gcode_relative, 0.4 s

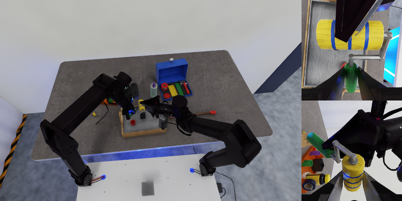R 280 -4 232, 32 95 -3, 8 1 100, 26. L 266 47 196, -3 -37 -93, -99 -14 9, 18. Camera -127 -16 881, 55 -4 -83, -8 -100 -1

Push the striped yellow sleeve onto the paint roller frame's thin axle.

T1 G91 G1 X4.2 Y-1.1 Z-0.6 A-0.2 B0.2 C-1.2 S41.9
T2 G91 G1 X-3.1 Y-2.3 Z0.1 A-0.3 B0.4 C-0.2 S0.0
